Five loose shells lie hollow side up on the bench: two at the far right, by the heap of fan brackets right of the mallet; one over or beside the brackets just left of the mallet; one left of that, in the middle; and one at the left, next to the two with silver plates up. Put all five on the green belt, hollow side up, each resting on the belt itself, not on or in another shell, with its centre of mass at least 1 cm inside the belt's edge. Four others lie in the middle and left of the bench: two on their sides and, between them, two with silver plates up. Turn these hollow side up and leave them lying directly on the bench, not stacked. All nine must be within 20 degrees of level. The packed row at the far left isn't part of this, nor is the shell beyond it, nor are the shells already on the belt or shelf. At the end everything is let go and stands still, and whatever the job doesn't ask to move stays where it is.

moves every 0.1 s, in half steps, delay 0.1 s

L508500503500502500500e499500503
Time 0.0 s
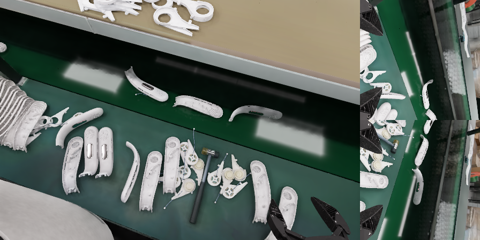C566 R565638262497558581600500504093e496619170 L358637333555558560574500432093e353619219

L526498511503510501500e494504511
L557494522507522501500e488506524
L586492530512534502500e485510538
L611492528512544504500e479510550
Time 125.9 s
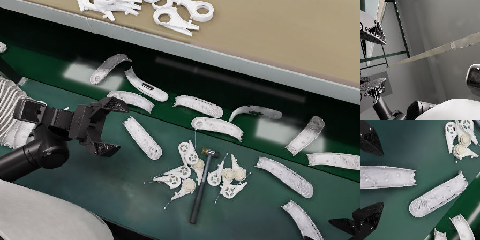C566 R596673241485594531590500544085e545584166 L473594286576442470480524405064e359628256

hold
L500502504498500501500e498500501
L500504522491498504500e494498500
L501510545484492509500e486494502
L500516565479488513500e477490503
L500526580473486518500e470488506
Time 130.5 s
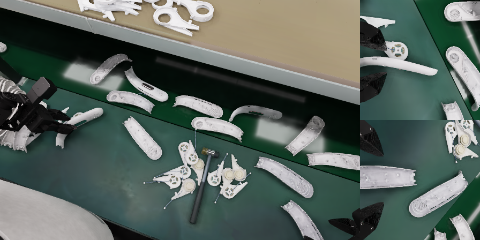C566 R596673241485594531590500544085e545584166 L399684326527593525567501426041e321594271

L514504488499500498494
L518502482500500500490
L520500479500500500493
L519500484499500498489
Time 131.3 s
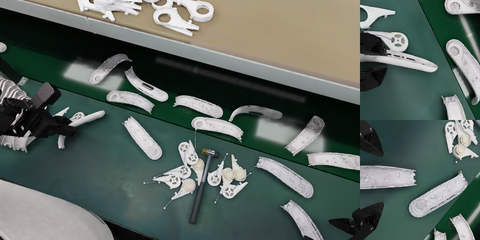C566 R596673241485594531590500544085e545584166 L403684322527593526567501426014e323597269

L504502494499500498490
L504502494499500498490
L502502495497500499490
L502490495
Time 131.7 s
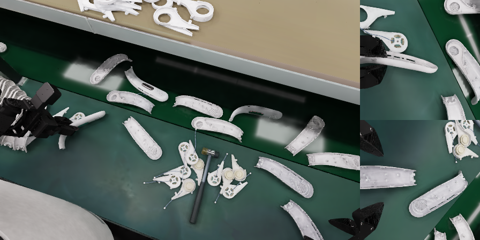C566 R596673241485594531590500544085e545584166 L403684322527593526567501426011e323597269

L502478499
L499470507
L497468510
L499468507
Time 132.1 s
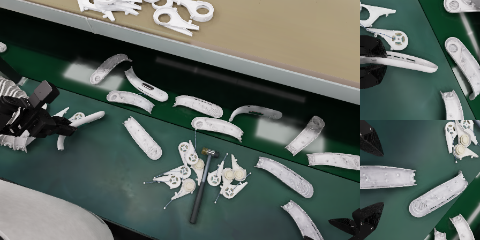C566 R596673241485594531590500544085e545584166 L404681321528593524567499426011e322596270

L499470507
L499470507
L497468510
L497468508
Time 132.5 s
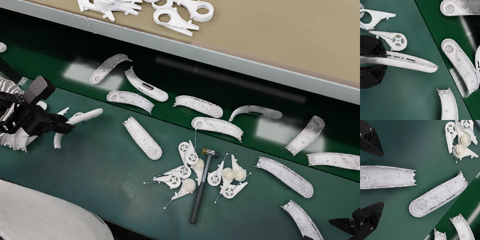C566 R596673241485594531590500544085e545584166 L404675321528593524567499426011e321594271

L497468510
L499468507
L499468507
L497468510
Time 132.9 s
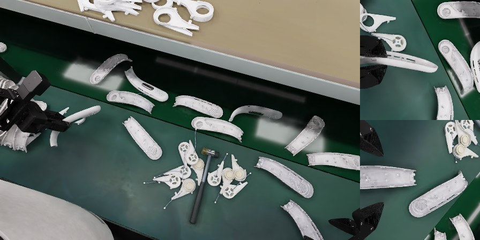C566 R596673241485594531590500544085e545584166 L404669320528593524567499426011e320591273

L497470510
L499470509
L499468507e492472512
L497478508e493478509
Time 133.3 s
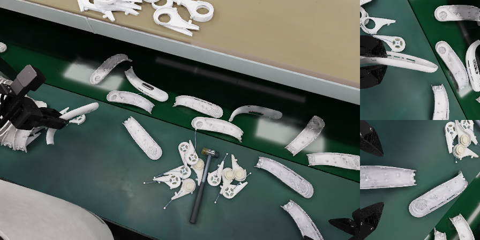C566 R596673241485594531590500544085e545584166 L404663321528593524567499426011e320588274

L497492508
L500498504
L500498504
L500498504
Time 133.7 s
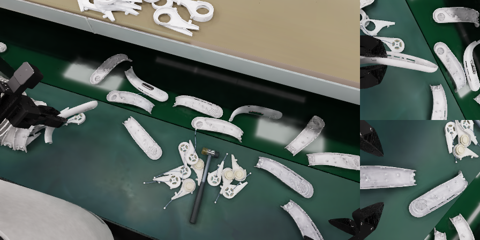C566 R596673241485594531590500544085e545584166 L404662321528593524567500426011e319587275

L498498505
L499498503
L499498503
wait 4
L501502502e499500498
L499504509503500501490e499502498
L495508519507498501490e499500498
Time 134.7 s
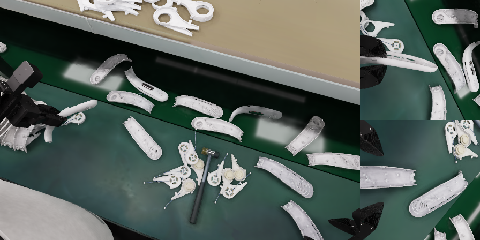C566 R596673241485594531590500544085e545584166 L403662322527593526567501426011e319586275

L492510527509496501490e498500496
L489512532510494503490e499500498
L487512542514494503490e500502500
L484516550517494504490e499500498
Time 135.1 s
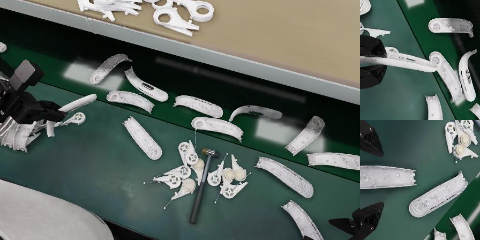C566 R596673241485594531590500544085e545584166 L402664329525591534570507428011e319586275

L482516552517496504490e500500500
L481514560519496503490e500502500
L481510566523496504490e499502498
L481508564524498505490e499500498
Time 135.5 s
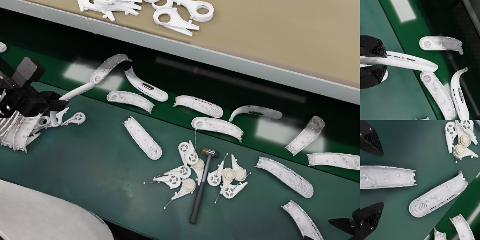C566 R596673241485594531590500544085e545584166 L398666342522585548572519433011e319586274

L482506561526502505490e499500498
L484500567528504504490e498500496
L485498560528506506490e498502496
L493492557529508508490e499502498
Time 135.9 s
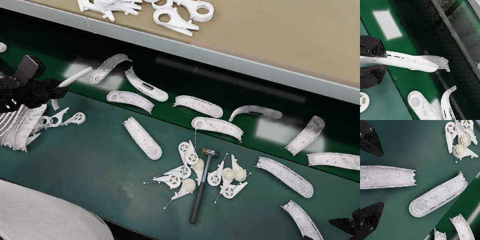C566 R596673241485594531590500544085e545584166 L395665357520574564570535438011e319586274

L499488550531512507490e499500498
L508482546531518507490e498500496
L514482533529522508490e498500494
L521482524530524510490e498500496
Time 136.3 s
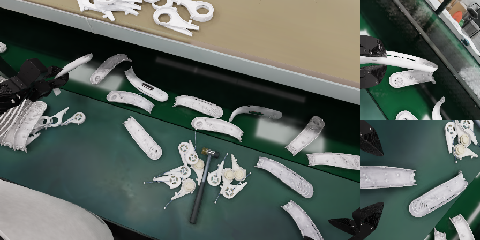C566 R596673241485594531590500544085e545584166 L396660368525558578561553441011e318587273

L529484512528526510490e498500496
L539486499526530511490e498500496
L547488488527534513490e498500496
L551496473525538514490e498500494
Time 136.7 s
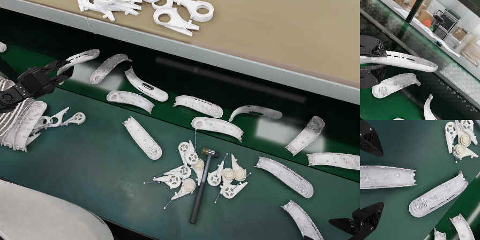C566 R596673241485594531590500544085e545584166 L403654372538541583545570445011e318587272

L554504458521540515490e498500494
L554510446519540516490e498498494
L555518434518540517490e498500496
L553528424514540518490e498500496
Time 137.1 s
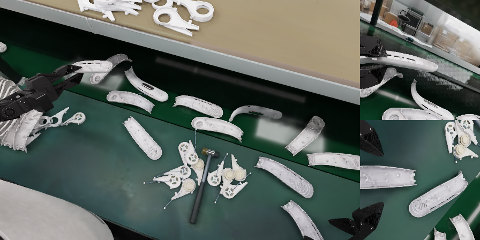C566 R596673241485594531590500544085e545584166 L415653363557532575520583449011e318586271

L550534415512542519490e498500496
L544536411511542517490e498498496
L533544407509540518490e498498496
L526548405509538518490e498500496
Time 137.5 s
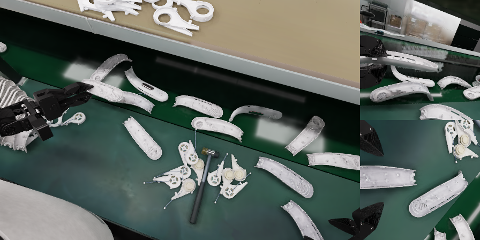C566 R596673241485594531590500544085e545584166 L426658346574533559495590456011e317586271

L522550405508536519490e498500496
L514550408506534519490e498500496
L508548415505532517490e498500496
L501546422504528516490e499500498
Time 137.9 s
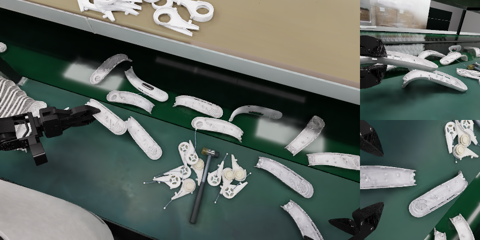C566 R596673241485594531590500544085e545584166 L430667327582540540473590466011e317586270

L497542430503524514490e499500498
L495536439502520510490e499500498
L494530453501516508490e499500498
L495522465501512508490e499500498
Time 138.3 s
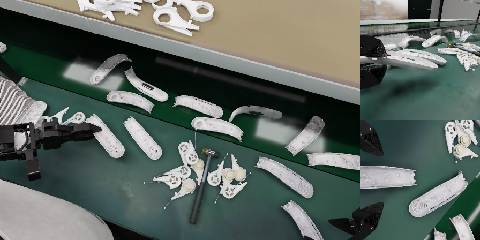C566 R596673241485594531590500544085e545584166 L430674314584546528460588474011e317586270

L496514480500508504490e500500500
L499506492e500500500
hold
hold
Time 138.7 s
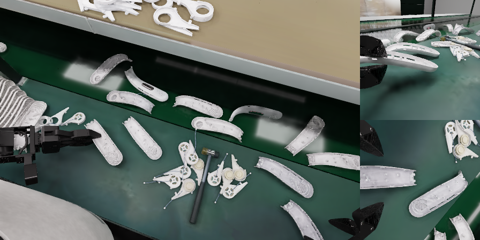C566 R596673241485594531590500544085e545584166 L430676311584548524457587476011e317586269

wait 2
L500510500
L500520500
L500526500
L500524500
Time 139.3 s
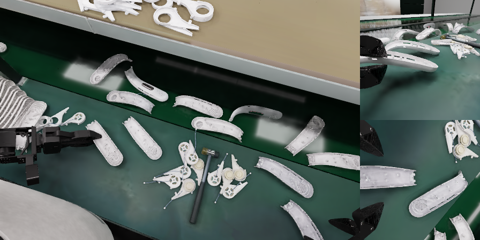C566 R596673241485594531590500544085e545584166 L430679311584548523457587477011e318588269

L500520500
L500516500
L503508501500498500530
L503502501500498500530
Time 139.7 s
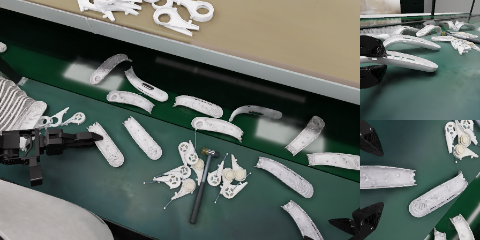C566 R596673241485594531590500544085e545584166 L430682311584548524457587476013e319591267

L502500499500500500526
L499500498500500500510
hold
hold
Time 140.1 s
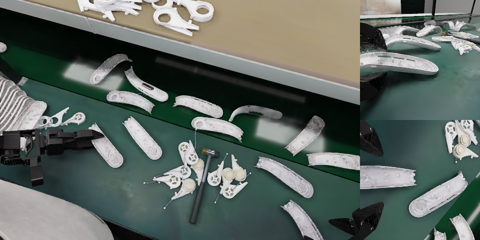C566 R596673241485594531590500544085e545584166 L430682311584548524457587476039e319591267

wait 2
L490496497
L483492494
L476490495
L477490496
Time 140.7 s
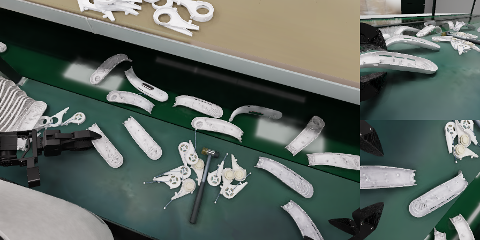C566 R596673241485594531590500544085e545584166 L428681310584548524457587476039e318589268

L477490496
L478490494
L478490494
L479492496
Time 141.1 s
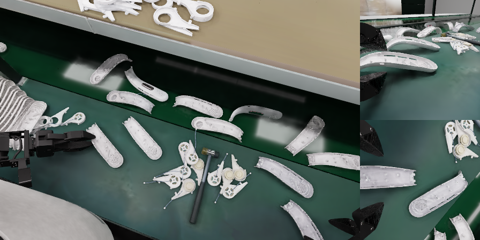C566 R596673241485594531590500544085e545584166 L423679309584548524457587476039e316584270

L486494497
L491488499501500502540
L494480500500500500540
L494476500500500500537
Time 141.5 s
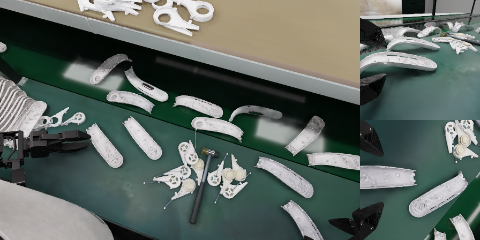C566 R596673241485594531590500544085e545584166 L421678308584548524457587476057e315579272

L493478499500500500519
L495476498500502500508
L493476499
L493476499
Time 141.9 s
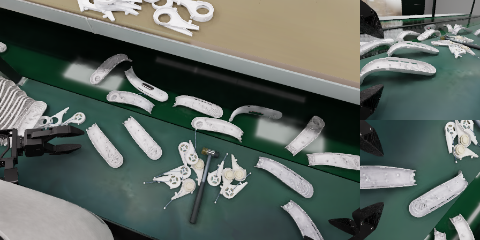C566 R596673241485594531590500544085e545584166 L419673308584548524457587476085e315573276

L494478496
L497486497
L498496496
hold
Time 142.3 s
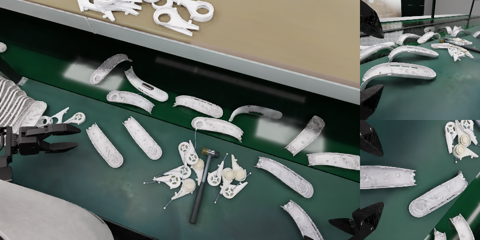C566 R596673241485594531590500544085e545584166 L418669308584548524457587477085e315567280

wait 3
R500488500
R500476500
R501480502
R501480502
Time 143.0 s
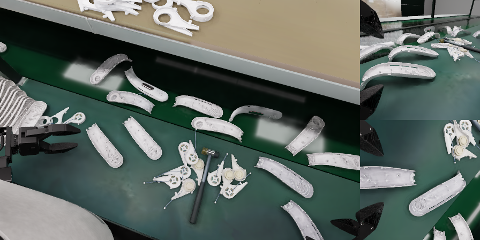C566 R596670241485594531590500544085e544584165 L418669307584548524457587477085e315567280

R498476501
R499480503
R499480503
R498474501
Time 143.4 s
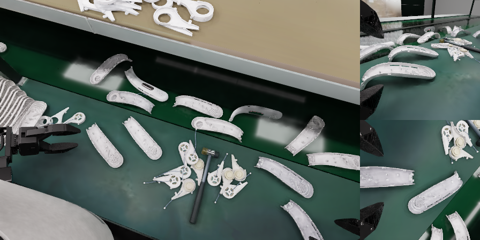C566 R596667241485594531590500544085e544583165 L418669307584548524457587477085e315567280

R501480502
R500480500
R497476499
R499480503
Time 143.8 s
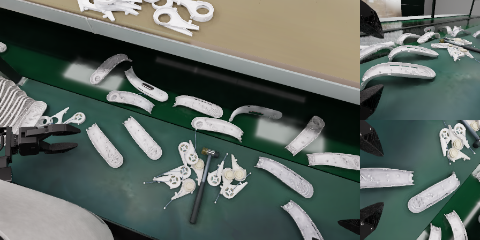C566 R596663240485594531590500544085e544582164 L418669307584548524457587477085e315567280

R499480503
R498474501
R501480502
R501492502
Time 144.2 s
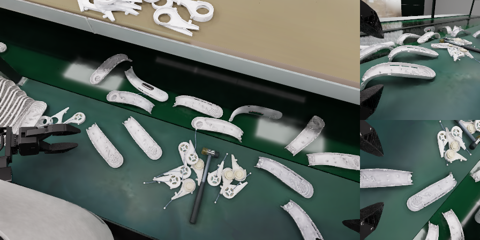C566 R596658241485594531590500544085e544581163 L418669307584548524457587477085e315567280

hold
hold
hold
hold
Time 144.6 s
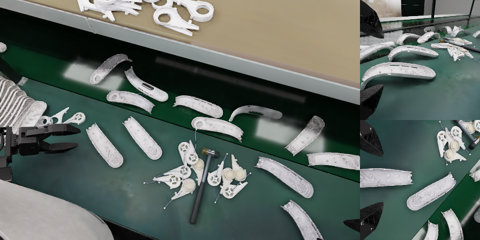C566 R596658241485594531590500544085e544581163 L418669307584548524457587477085e315567280

hold
hold
hold
hold
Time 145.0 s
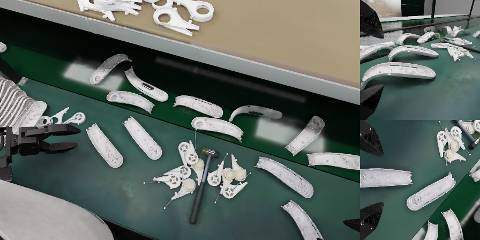C566 R596658241485594531590500544085e544581163 L418669307584548524457587477085e315567280

hold
hold
hold
hold
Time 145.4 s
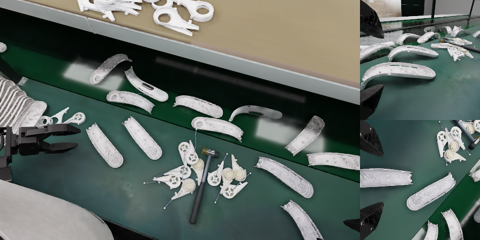C566 R596658241485594531590500544085e544581163 L418669307584548524457587477085e315567280

done
